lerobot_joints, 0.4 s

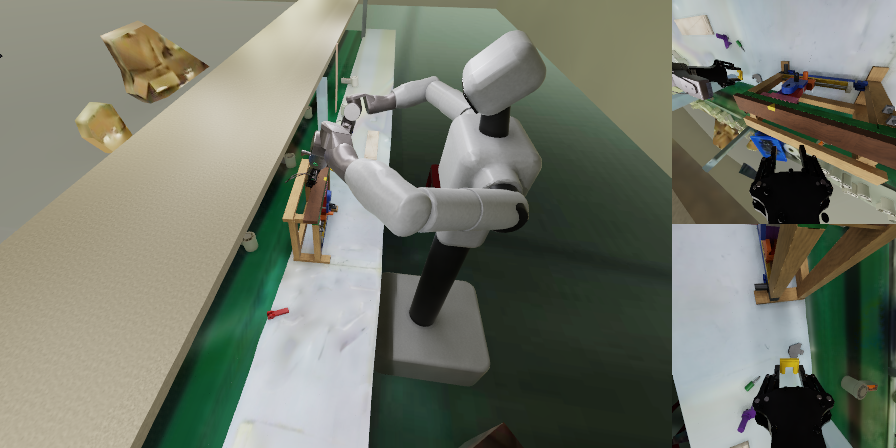R joints 80 69 -91 -89 15 19 59, 479 -334 113, 25 22 -94, 97 -13 23, 34. L joints -113 29 110 -89 3 -22 -42, 513 -17 285, 34 -48 -81, -1 86 -51, 41. Camera 303 798 906, 10 -70 -71, -99 -15 0
{"right_j1.pos": 79.7, "right_j2.pos": 68.8, "right_j3.pos": -90.9, "right_j4.pos": -89.1, "right_j5.pos": 14.8, "right_j6.pos": 18.8, "right_j7.pos": 58.8, "right_grip.pos": 48, "left_j1.pos": -112.6, "left_j2.pos": 29.4, "left_j3.pos": 109.9, "left_j4.pos": -88.6, "left_j5.pos": 2.7, "left_j6.pos": -22.1, "left_j7.pos": -41.7, "left_grip.pos": 59}

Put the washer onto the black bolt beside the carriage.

{"right_j1.pos": 70.5, "right_j2.pos": 80.5, "right_j3.pos": -87.0, "right_j4.pos": -113.6, "right_j5.pos": 36.8, "right_j6.pos": 28.7, "right_j7.pos": 24.5, "right_grip.pos": 0, "left_j1.pos": -111.8, "left_j2.pos": 29.6, "left_j3.pos": 109.0, "left_j4.pos": -88.5, "left_j5.pos": 2.9, "left_j6.pos": -22.3, "left_j7.pos": -42.2, "left_grip.pos": 59}
